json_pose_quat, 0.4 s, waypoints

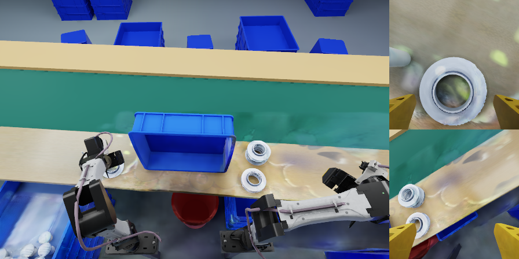R 120 -495 319, 64 -26 -72, -55 -82 -19, 82. L 335 373 69, 45 18 -87, 38 -93 0, 83. Camera -116 -24 974, 57 -1 -82, -2 -100 -1
{"right": {"position": [0.120, -0.495, 0.319], "rotation": [0.021, 0.878, -0.302, 0.371], "gripper": 0.082}, "left": {"position": [0.335, 0.373, 0.069], "rotation": [0.048, -0.949, -0.186, -0.249], "gripper": 0.083}}

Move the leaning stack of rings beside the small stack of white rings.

{"right": {"position": [0.090, -0.503, 0.359], "rotation": [0.090, 0.847, -0.278, 0.443]}, "left": {"gripper": 0.082}}
